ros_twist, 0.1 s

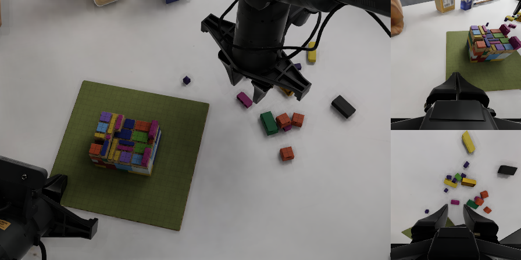R 328 -153 45, -5 6 -100, -84 -54 1, 34. L 271 132 13, 62 -40 -68, -54 -84 0, 0. Camera 8 -3 688, 39 -9 -92, -27 -96 -2

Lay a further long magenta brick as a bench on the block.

right_twist: {linear: {x: 0.001, y: 0.001, z: -0.005}, angular: {x: 0.00, y: 0.01, z: -0.20}}
right_gripper: {position: 0.035}
left_twist: {linear: {x: 0.000, y: 0.000, z: 0.000}, angular: {x: 0.00, y: 0.00, z: 0.00}}
left_gripper: {position: 0.000}
